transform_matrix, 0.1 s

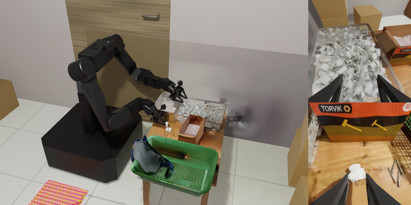R 471 -33 62, 79 -11 -60, -13 -99 1, 29. L 540 162 142, 86 -19 -47, -21 -98 0, 56. Camera 911 -1466 1249, -28 78 -56, 94 34 0
right matrix: 0.597 -0.131 0.791 0.471 -0.073 -0.991 -0.108 -0.033 0.799 0.007 -0.602 0.062; gripper: 0.029
left matrix: 0.462 -0.214 0.861 0.540 -0.103 -0.977 -0.188 0.162 0.881 -0.001 -0.473 0.142; gripper: 0.056

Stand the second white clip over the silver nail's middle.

right matrix: 0.602 -0.188 0.776 0.447 -0.118 -0.982 -0.147 -0.028 0.789 -0.003 -0.614 0.055; gripper: 0.023
left matrix: 0.461 -0.215 0.861 0.540 -0.102 -0.977 -0.189 0.162 0.882 -0.001 -0.472 0.142
